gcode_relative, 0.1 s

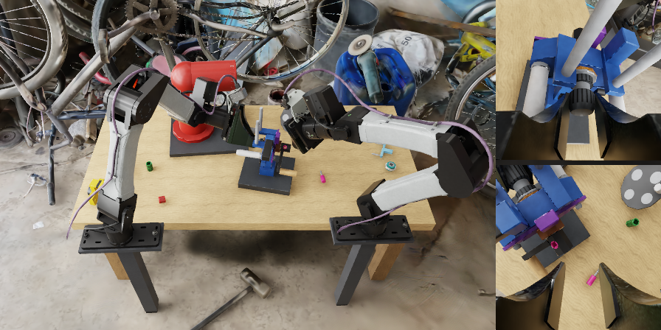R 231 -156 581, 65 40 -65, 65 -74 20, 40. L 265 -26 545, -31 -94 -15, -88 23 41, 28. Camera -578 26 1402, 66 -3 -75, -4 -100 0

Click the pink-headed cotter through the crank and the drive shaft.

T1 G91 G1 X-5.2 Y-15.8 Z-17.6 A1.3 B4.7 C-7.2 S39.2
T2 G91 G1 X0.0 Y0.0 Z0.0 A0.0 B0.0 C0.0 S0.0
